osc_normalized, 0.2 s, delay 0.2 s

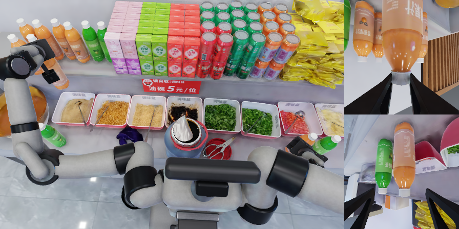R 222 -501 199, 54 -55 -64, 71 70 0, 88. L 457 592 497, 71 48 -51, -56 83 -1, 28. Camera -102 73 1042, 49 2 -87, 4 -100 0

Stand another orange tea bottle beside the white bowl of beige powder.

[0.001, 0.003, 0.000, 0.000, 0.000, 0.000, -1.00, -0.310, 0.003, -0.186, 0.016, 0.002, 0.057, 1.00]
